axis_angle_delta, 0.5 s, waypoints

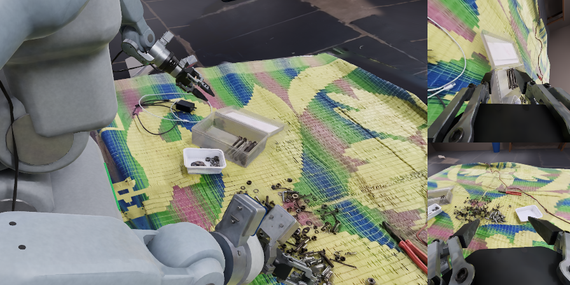R 295 -318 234, 77 24 -59, 29 -96 -2, 101. L 442 422 125, 63 -41 -66, 29 -66 69, 42. Camera -22 -692 809, 32 74 -59, 92 -40 0

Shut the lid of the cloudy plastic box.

left position: 3.0 1.0 -4.0; rotation: -0.56 -0.51 0.66 8.4; gripper: 4.4
